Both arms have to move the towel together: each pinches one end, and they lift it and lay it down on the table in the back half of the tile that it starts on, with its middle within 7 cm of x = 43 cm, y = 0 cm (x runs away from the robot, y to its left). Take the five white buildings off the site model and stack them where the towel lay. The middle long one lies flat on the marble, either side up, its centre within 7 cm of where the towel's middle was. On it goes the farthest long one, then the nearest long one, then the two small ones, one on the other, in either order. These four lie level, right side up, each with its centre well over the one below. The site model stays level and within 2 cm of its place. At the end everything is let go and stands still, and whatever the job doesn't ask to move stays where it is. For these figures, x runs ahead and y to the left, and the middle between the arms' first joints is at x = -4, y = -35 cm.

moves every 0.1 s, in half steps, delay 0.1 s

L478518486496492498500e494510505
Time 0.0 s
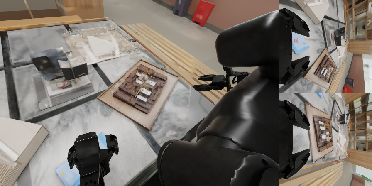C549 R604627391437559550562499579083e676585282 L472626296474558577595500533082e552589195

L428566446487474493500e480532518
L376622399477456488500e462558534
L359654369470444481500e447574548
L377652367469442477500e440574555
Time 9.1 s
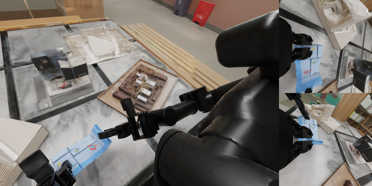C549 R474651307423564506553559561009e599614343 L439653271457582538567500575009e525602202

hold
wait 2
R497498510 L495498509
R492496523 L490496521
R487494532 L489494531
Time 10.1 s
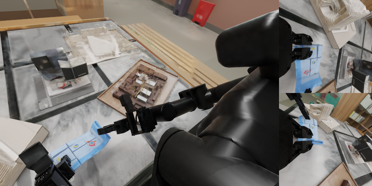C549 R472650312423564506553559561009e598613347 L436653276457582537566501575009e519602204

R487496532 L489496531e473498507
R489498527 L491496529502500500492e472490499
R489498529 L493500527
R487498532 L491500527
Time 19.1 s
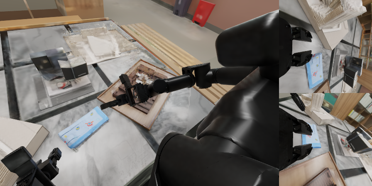C549 R469657351423563503551559563039e600598371 L419658282456571555574495567039e506586195

L531472448497538508500e514428458
L540472457495542507500e508430465
L552478460492542505500e505432471
L556482464492542501500e502436478
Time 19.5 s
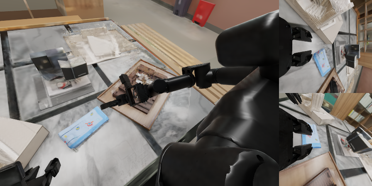C549 R469657351423563503551559563039e600598371 L426651274469569566590500543039e509572187

L563486467490542499500e498442484
L555490470490538499500e497450488
L549494472492530497500e497460492
L538496478492522497500e497470494
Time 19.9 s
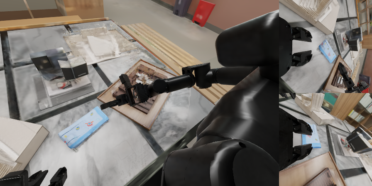C549 R469657351423563503551559563039e600598371 L438648269489572568599501515039e509561184

L522500483494512499500e498482498
L510500495e498492500
L504500498
hold
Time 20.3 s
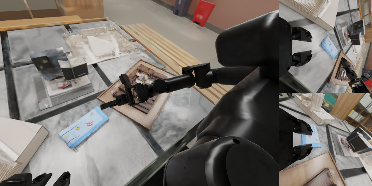C549 R469657351423563503551559563039e600598371 L442647267495574567600501507039e508558183

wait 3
R507504511504500500500e505498506
R533514541516500498500e522488522
R567526579534496496500e549476541
R602534606546494493500e572464554
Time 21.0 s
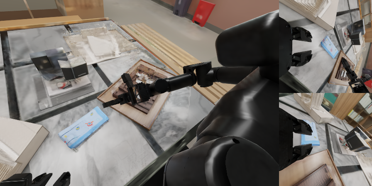C549 R473658357423563508551553568039e604596374 L442647267495574567600501507039e508558183

R630530619549492493500e593450560
R654522618549490493500e609438556
R671514608547490491500e620430547
R676502585539492492500e622426533
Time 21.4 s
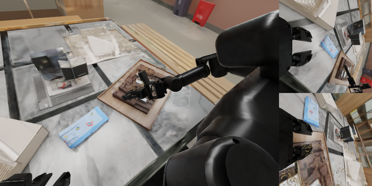C549 R500662383425560528549523584039e623585385 L442647267495574567600501507039e508558183

R674492559529494493500e621428517
R657484535522496496500e613434502
R631480516516498498500e595446490
R597484501508498499500e571460486
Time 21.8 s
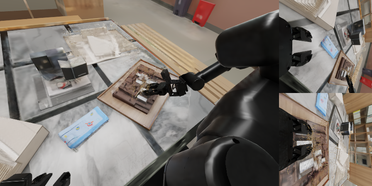C549 R533659397426555538547503588039e646572388 L442647267495574567600501507039e508558183

R556490496e543476489
R519496494e516492496
R503500494
R502502496
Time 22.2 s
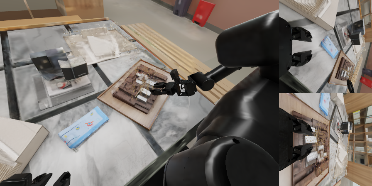C549 R543657397426554539547501588039e655567386 L442647267495574567600501507039e508558183

R502502496
R502502496
R502504496
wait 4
R490522505502500500516
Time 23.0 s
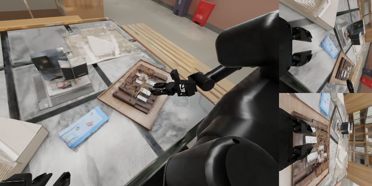C549 R543657397426554539547501589039e654567386 L442647267495574567600501507039e508558183

R481542510502500500516
R479554512500500498513
R479554514500502500505
R485540512
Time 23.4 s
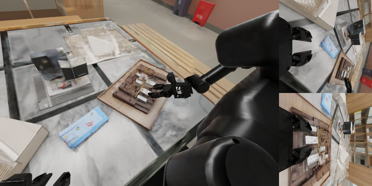C549 R540665398426554539546500589055e649571387 L442647267495574567600501507039e508558183

R493530507
R495516507
R496510502
R498504500500500500460
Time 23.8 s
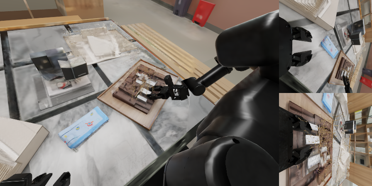C549 R538670399426554539546499589055e645575387 L442647267495574567600501507039e508558183

R498500500500500500460
R496498500500500500460
R496498500498500500460
R496498500498500500460
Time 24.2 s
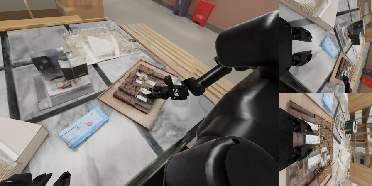C549 R538671399426554539547500588042e645576387 L442647267495574567600501507039e508558183

R498498500500500500460
R498492500
R496488500
R496462500
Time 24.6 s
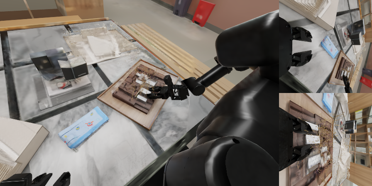C549 R538671399426555539547499589042e645575387 L442647267495574567600501507039e508558183

R498440500
R498412504
R498394502
R494426503
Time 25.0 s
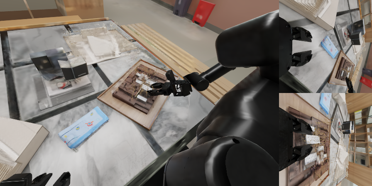C549 R539658399426555539547499589042e650569388 L442647267495574567600501507039e508558183

R492470501
hold
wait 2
R493504491500496500490e494504501
R464514462502482500490e476516505
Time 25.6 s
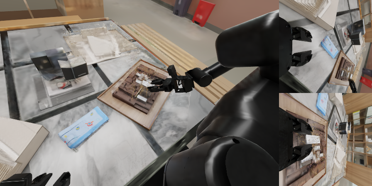C549 R537652399426554539546500589042e651566388 L442647267495574567600501507039e508558183

R427530419504464500490e451536507
R400544378506450499490e428554506
R386554343506440499490e411572496
R379556316504436500490e401586481
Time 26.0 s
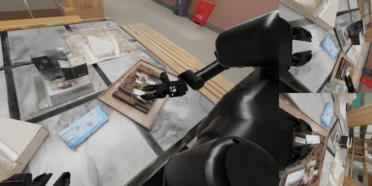C549 R521658379417553517518496598042e641573388 L442647267495574567600501507039e508558183

R379554300504438500490e393598461
R385548295502446502490e393602441
R394538300498454502490e399600423
R407530315496462498490e409592407
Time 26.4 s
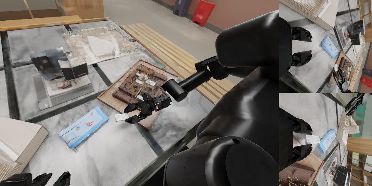C549 R497668337417553481474492596042e619592380 L442647267495574567600501507039e508558183

R418518338494472497490e421578402
R430508361491480495490e433562403
R448504389491488495490e448546411
R463502422493494495490e464532429
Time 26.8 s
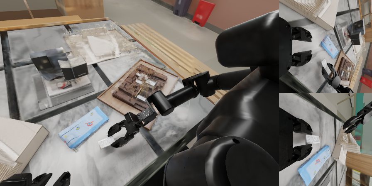C549 R481671304424554463454496589042e604606362 L442647267495574567600501507039e508558183

R479504454495498494490e479518456
R490502485e492506483
hold
hold
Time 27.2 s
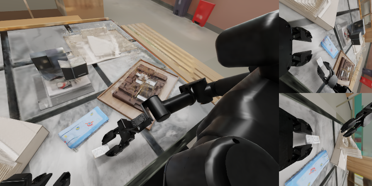C549 R477671296426555460452500588042e599610353 L442647267495574567600501507039e508558183

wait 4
R493516495
R485530492
R487542489
R491546491
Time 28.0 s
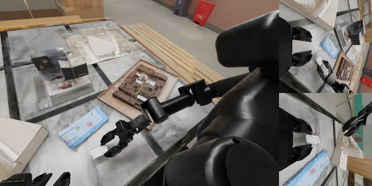C549 R475675295426554460452500588042e597610351 L442647267495574567600501507039e508558183

R497538494
R502526496
R502514498
R502506496
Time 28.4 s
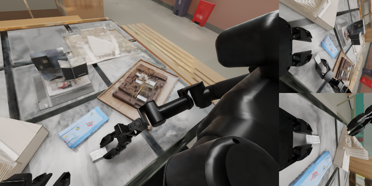C549 R474681294426555460452500588042e595611348 L442647267495574567600501507039e508558183

R502502496500498502514
R502502496500498502514
R502502496500498500512
R502502498500500500506
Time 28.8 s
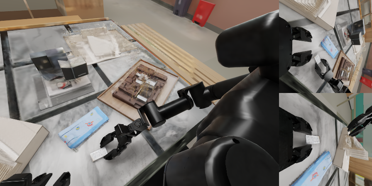C549 R474681294426554460452500588051e595611347 L442647267495574567600501507039e508558183

hold
hold
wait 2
R502488502
R502478504
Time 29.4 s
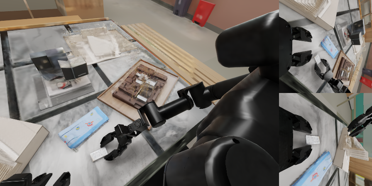C549 R475681294426554460452500588055e596611348 L442647267495574567600501507039e508558183

R509444509
R514414517
R520390520500500502511
R526382521500500502511
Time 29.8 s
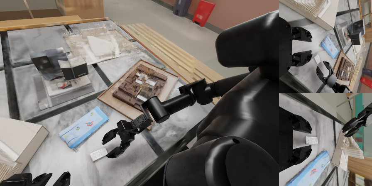C549 R478671295427555460452500588056e599610354 L442647267495574567600501507039e508558183

R514422515500500504509
R499466506e502488518
Re497492510
R501502506
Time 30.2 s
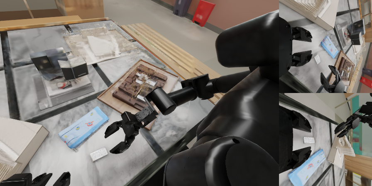C549 R481658297426554460452500588066e602607360 L442647267495574567600501507039e508558183

R500502504
hold
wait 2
R499498508498502500500e502500502
R497494526494508501500e516506500
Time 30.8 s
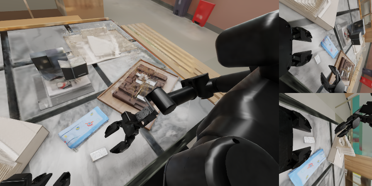C549 R481658297426554460452500588066e603607360 L442647267495574567600501507039e508558183

R494490557488518501500e532512497
R497488585484526500500e549518493
R505492616482532500500e565522489
R518498645482538502500e581522487
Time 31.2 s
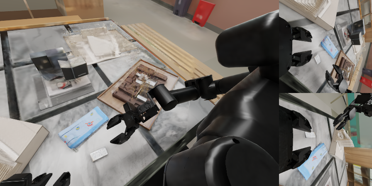C549 R481657311421551466464507593066e610609360 L442647267495574567600501507039e508558183

R539508673484544500500e593518486
R563516692486548500500e601512483
R587520708490550499500e608506480
R616526713494548497500e610496478
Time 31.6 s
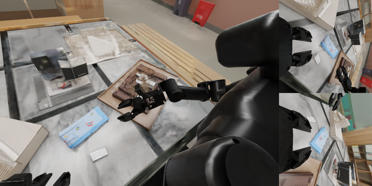C549 R490659347414549487495517598066e628612357 L442647267495574567600501507039e508558183

R638522710500546496500e610488478
R653516703505544493500e606478480
R659504682509538493500e599470481
R657492662513532493500e591466484
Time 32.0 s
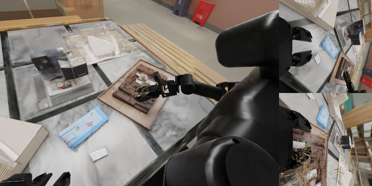C549 R518664389416552515526515595066e650609354 L442647267495574567600501507039e508558183

R646482639513528493500e579462487
R627476615513522493500e565464491
R602472589513516494500e551468492
R573476562510510495500e536474494
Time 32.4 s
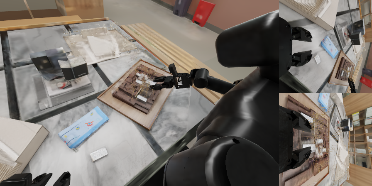C549 R546660416423554535543504590066e664602351 L442647267495574567600501507039e508558183

R542484534506506497500e520484498
R515492512e508494499
hold
hold
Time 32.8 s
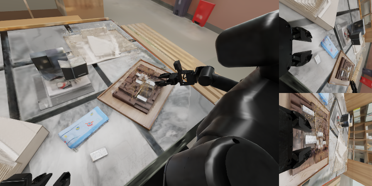C549 R553658422426554539547500588066e668599351 L442647267495574567600501507039e508558183

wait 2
R490520503
R481540508
R479556508
R479556510
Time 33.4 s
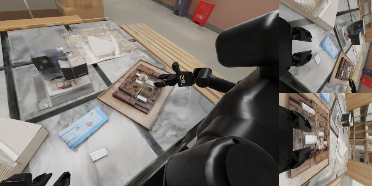C549 R551663423426554540547500588066e666602351 L442647267495574567600501507039e508558183

R485544508
R488530503
R494516503
R496510500
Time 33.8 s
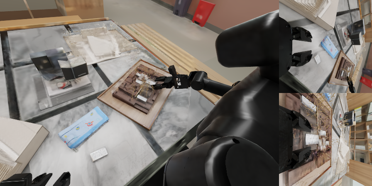C549 R549670425426554540547500588066e661605351 L442647267495574567600501507039e508558183

R496506498500500500460
R496504498500500500460
R496502498500500500460
R498502500500500498460
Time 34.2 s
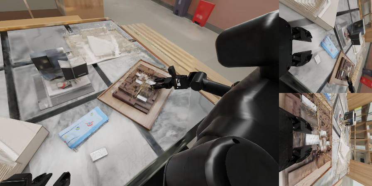C549 R549671425426554540547500588050e660605351 L442647267495574567600501507039e508558183

R498502500500500498460
R498500500500500500460
R500496500
R498490500
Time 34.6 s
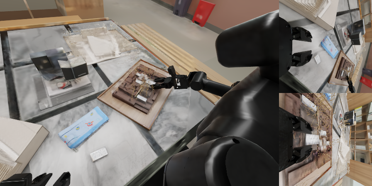C549 R549671425426554540547500588050e660605351 L442647267495574567600501507039e508558183

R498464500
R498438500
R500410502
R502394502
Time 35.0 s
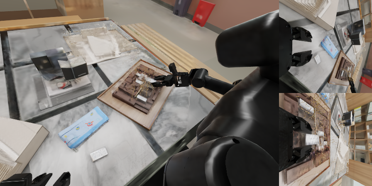C549 R548663425426555539547501588050e662603352 L442647267495574567600501507039e508558183

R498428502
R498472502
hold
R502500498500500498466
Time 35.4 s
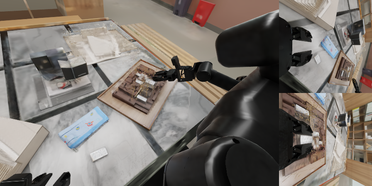C549 R548652425426554540547500588026e665600354 L442647267495574567600501507039e508558183

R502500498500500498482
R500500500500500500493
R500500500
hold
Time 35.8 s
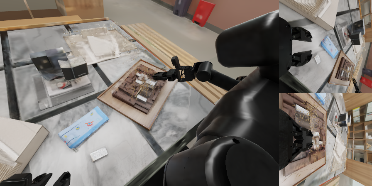C549 R548652425426554540547500588000e665600354 L442647267495574567600501507039e508558183

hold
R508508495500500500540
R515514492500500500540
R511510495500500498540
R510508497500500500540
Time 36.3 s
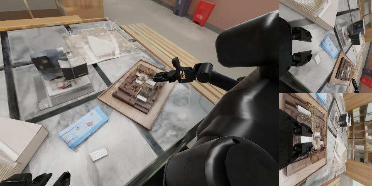C549 R550654424426554540547500588031e666600353 L442647267495574567600501507039e508558183

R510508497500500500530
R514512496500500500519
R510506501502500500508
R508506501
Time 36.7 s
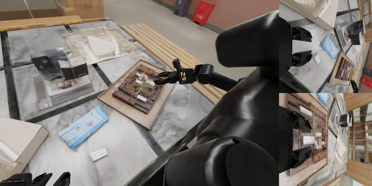C549 R551655423426554539547500588065e667600352 L442647267495574567600501507039e508558183

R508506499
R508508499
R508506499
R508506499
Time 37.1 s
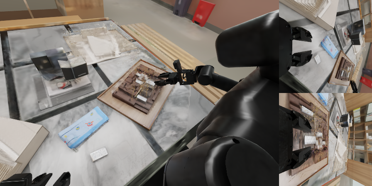C549 R553657422426554539547500588066e668599351 L442647267495574567600501507039e508558183

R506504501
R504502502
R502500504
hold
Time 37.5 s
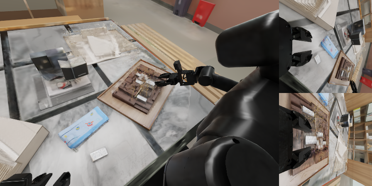C549 R553657422426554540547500588066e668600351 L442647267495574567600501507039e508558183

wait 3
R493520507
R483540512
R477554507
R477554507
R482544504
